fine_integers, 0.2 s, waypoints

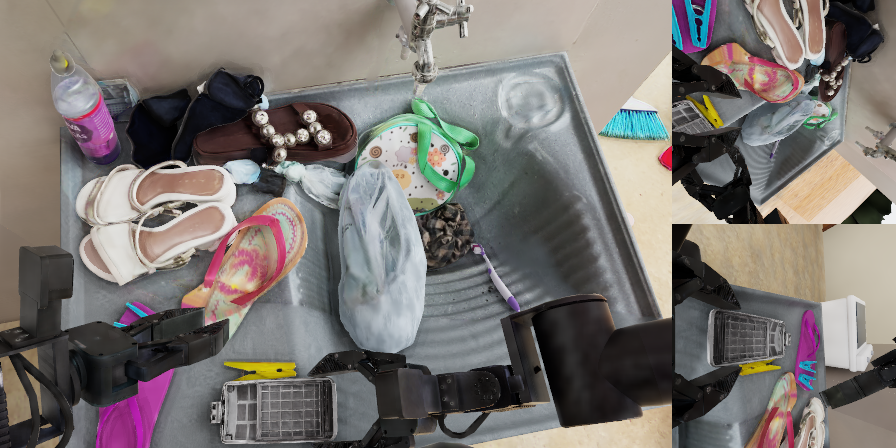R 189 5 27, 9 82 -57, 99 -11 0, 80. L 301 112 122, 28 -69 -66, -53 -69 49, 42. Camera 155 -17 769, 36 -6 -93, -18 -98 0
18872,548,2663,-17493,-15581,-9109,7982,30082,11198,12177,23167,-5535,6186,4171

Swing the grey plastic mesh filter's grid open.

18808,576,2632,-17554,-15601,-9155,6616,25333,8417,9331,24024,-3469,3069,4100
